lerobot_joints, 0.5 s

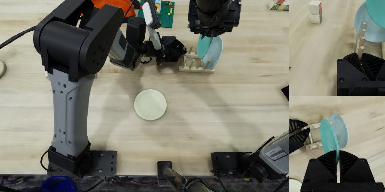R joints 35 105 102 -84 31 44, 343 -124 194, 33 -39 -86, -23 -92 33, 4. L joints -22 132 60 49 56 18, 401 -84 41, 17 -96 -22, -98 -18 3, 7. Camera 22 57 530, 36 1 -93, 1 -100 -1
{"right_j1.pos": 35.2, "right_j2.pos": 105.2, "right_j3.pos": 102.0, "right_j4.pos": -83.7, "right_j5.pos": 30.9, "right_j6.pos": 44.2, "right_grip.pos": 5, "left_j1.pos": -22.3, "left_j2.pos": 131.5, "left_j3.pos": 60.2, "left_j4.pos": 48.7, "left_j5.pos": 55.9, "left_j6.pos": 18.1, "left_grip.pos": 7}

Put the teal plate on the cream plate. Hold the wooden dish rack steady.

{"right_j1.pos": 35.3, "right_j2.pos": 90.9, "right_j3.pos": 91.3, "right_j4.pos": -76.5, "right_j5.pos": 13.0, "right_j6.pos": 45.5, "right_grip.pos": 0, "left_j1.pos": -22.3, "left_j2.pos": 131.5, "left_j3.pos": 60.2, "left_j4.pos": 48.7, "left_j5.pos": 55.9, "left_j6.pos": 18.1, "left_grip.pos": 0}
